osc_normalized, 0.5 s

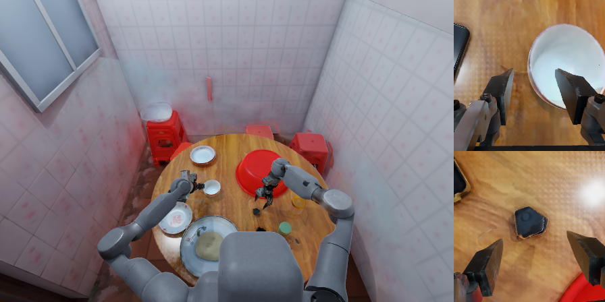R 551 -120 75, -22 28 -94, 77 64 1, 67. L 649 246 102, 57 -20 -80, 0 -97 24, 41. Camera -75 57 1192, 69 2 -72, 3 -100 0

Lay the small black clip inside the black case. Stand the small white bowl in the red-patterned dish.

[0.012, 0.029, -0.016, -0.009, -0.001, 0.036, -0.51, 0.006, 0.002, 0.001, -0.010, 0.006, -0.010, 0.10]
